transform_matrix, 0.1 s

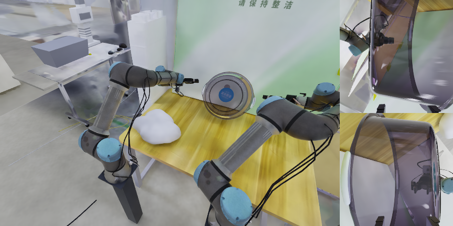R 761 -372 259, 17 97 -19, -81 25 53, 50. L 784 107 260, 22 -96 14, 81 10 -58, 50. Camera -330 -189 886, 69 33 -64, 43 -90 -1
right matrix: -0.561 -0.810 0.173 0.761 -0.061 0.249 0.967 -0.372 -0.826 0.531 -0.189 0.259; gripper: 0.050
left matrix: -0.542 0.810 0.222 0.784 -0.243 0.102 -0.965 0.107 -0.804 -0.577 0.142 0.260; gripper: 0.050

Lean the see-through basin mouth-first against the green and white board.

right matrix: -0.561 -0.810 0.173 0.760 -0.061 0.249 0.967 -0.372 -0.826 0.531 -0.189 0.261
left matrix: -0.545 0.808 0.223 0.782 -0.242 0.103 -0.965 0.108 -0.803 -0.580 0.139 0.261
